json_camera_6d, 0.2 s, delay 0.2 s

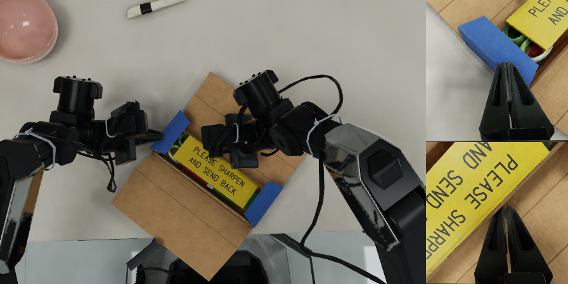R 14 13 890, -59 22 78, -12 -98 18, 0. L -111 -10 866, 77 1 64, 14 97 -18, 0. Camera 909, 0 -19 -98
{"right": {"position": [0.014, 0.013, 0.890], "rotation": [-0.798, -0.015, -0.602, -0.120, -0.976, 0.184], "gripper": 0.000}, "left": {"position": [-0.111, -0.010, 0.866], "rotation": [0.627, -0.227, -0.745, 0.136, 0.974, -0.182], "gripper": 0.000}}

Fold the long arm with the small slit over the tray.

{"right": {"position": [0.050, -0.017, 0.843], "rotation": [-0.794, -0.030, -0.607, -0.119, -0.972, 0.204], "gripper": 0.000}, "left": {"position": [-0.112, -0.009, 0.868], "rotation": [0.634, -0.237, -0.737, 0.135, 0.971, -0.196], "gripper": 0.000}}
